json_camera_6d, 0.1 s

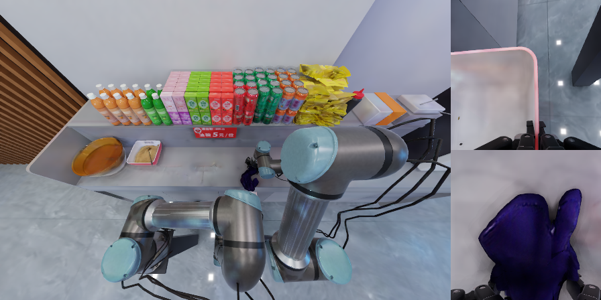R 204 147 936, 0 54 84, 77 54 -34, 78. L 151 486 933, 26 33 91, 0 94 -34, 6. Camera 877, 0 -54 -84
{"right": {"position": [0.204, 0.147, 0.936], "rotation": [0.641, -0.646, 0.414, 0.767, 0.541, -0.345], "gripper": 0.078}, "left": {"position": [0.151, 0.486, 0.933], "rotation": [0.966, -0.088, -0.241, 0.001, 0.941, -0.338], "gripper": 0.006}}

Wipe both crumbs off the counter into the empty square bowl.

{"right": {"position": [0.207, 0.134, 0.945], "rotation": [0.641, -0.646, 0.414, 0.768, 0.540, -0.345], "gripper": 0.078}, "left": {"position": [0.151, 0.486, 0.933], "rotation": [0.966, -0.088, -0.241, 0.002, 0.941, -0.338], "gripper": 0.000}}
